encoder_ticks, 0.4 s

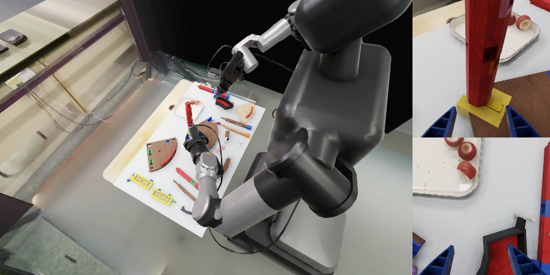R joints -49 -72 69 -109 -47 49 -35, 411 -263 115, 41 8 -91, 15 -99 -2, 51. L joints -31 37 -68 -80 -65 12 -25, 418 0 56, 62 -65 -44, -68 -72 10, 47. Camera 104 436 910, 24 -45 -86, -88 -47 0
1489,1228,2829,808,1509,2604,1653,51,1699,2466,1269,1132,1303,2183,1768,47

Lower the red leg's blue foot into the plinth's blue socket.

1456,1245,2842,991,1357,2554,1500,51,1698,2469,1270,1132,1306,2188,1769,46
